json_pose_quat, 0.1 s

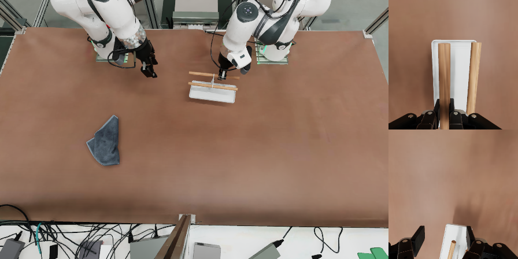R 367 -143 337, 0 19 -98, -100 -2 0, 63. L 335 148 242, 1 -11 -99, 99 -16 2, 15. Camera 870 38 1043, -32 -1 -95, -1 100 -1
{"right": {"position": [0.367, -0.143, 0.337], "rotation": [0.068, -0.712, 0.695, 0.068], "gripper": 0.063}, "left": {"position": [0.335, 0.148, 0.242], "rotation": [0.043, 0.761, 0.646, -0.032], "gripper": 0.015}}

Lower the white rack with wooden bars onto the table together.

{"right": {"position": [0.346, -0.104, 0.300], "rotation": [0.074, -0.698, 0.708, 0.073], "gripper": 0.064}, "left": {"position": [0.344, 0.058, 0.249], "rotation": [0.050, 0.721, 0.689, -0.050], "gripper": 0.000}}
